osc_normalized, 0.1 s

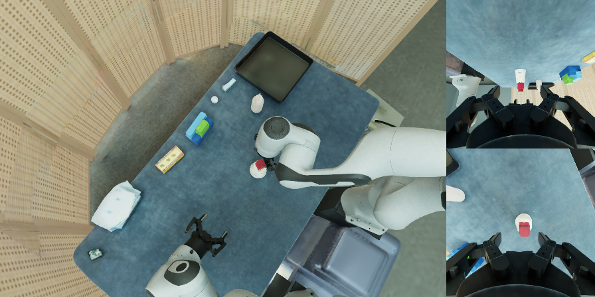R 438 -141 193, 0 -3 -100, -83 55 -2, 75. L 445 170 173, -6 -82 -58, 100 -7 0, 85. Camera 398 184 1262, 16 -24 -96, -82 -57 0

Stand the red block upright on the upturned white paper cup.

[0.002, -0.069, -0.002, 0.000, 0.000, 0.000, -0.76, 0.000, 0.000, 0.000, 0.000, 0.000, 0.000, -0.99]
